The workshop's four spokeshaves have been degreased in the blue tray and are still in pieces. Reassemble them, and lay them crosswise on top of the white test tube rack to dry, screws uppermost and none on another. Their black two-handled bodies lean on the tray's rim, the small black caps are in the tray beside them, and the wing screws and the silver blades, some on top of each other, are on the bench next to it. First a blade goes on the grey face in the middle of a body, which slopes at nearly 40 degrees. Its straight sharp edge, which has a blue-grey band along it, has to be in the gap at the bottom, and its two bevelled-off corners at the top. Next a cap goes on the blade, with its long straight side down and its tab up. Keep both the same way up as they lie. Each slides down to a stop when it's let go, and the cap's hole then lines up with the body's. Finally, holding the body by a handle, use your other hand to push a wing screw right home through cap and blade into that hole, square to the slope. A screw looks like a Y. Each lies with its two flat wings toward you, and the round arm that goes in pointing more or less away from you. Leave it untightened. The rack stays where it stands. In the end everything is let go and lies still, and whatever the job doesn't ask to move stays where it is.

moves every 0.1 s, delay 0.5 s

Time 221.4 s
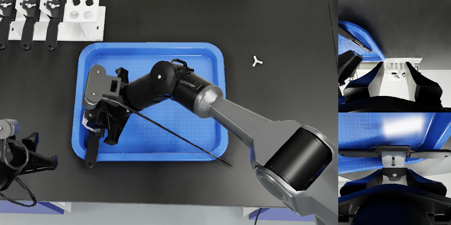C569 R460697324428570498492489401042 L431685309510568573401503511038

hold
R499505499
R498508499
R497510500
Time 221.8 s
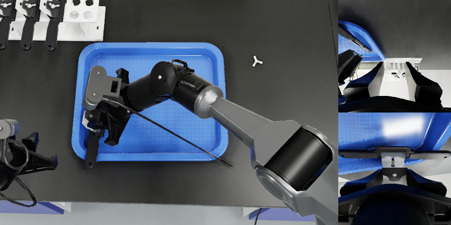C569 R460697323429570497492489401042 L431685309510568573401503511038

R497512501
R497514500
R496516499
R495517499
R495515498
R496513498
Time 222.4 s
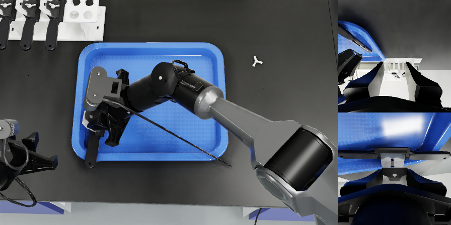C569 R460698323428569498493489401042 L431685309510568573401503511038

R497509498
R497508498
R498508498
R498508498
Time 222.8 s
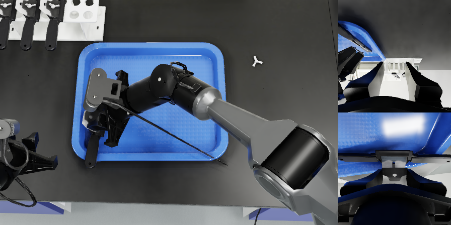C569 R460700323428569498492489401042 L431685309510568573401503511038

R498506499
R499504500
hold
hold
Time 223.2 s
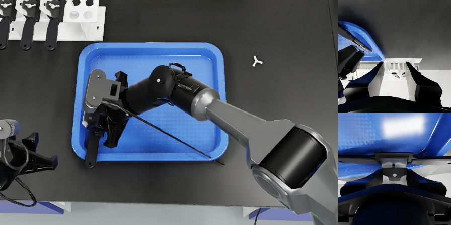C569 R459701323428569498492489401042 L431685309510568573401503511038

hold
hold
hold
hold
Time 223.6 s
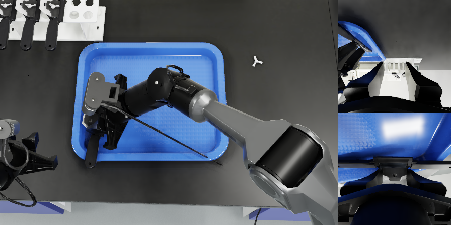C569 R459703323429570497492488401042 L431685309510568573401503511038

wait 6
R500500501
R501500503
R501500502
R501501502
R502501502
R502501502
R502500502
R502500502
R502500502
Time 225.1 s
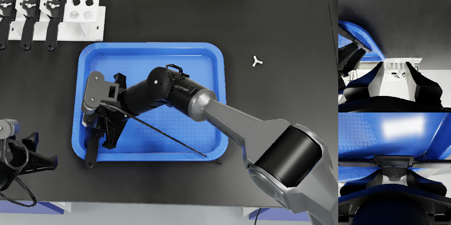C569 R458703323428570498492489401042 L431685309510568573401502511038

R502500502
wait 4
R499500498
R499500496
R499500496
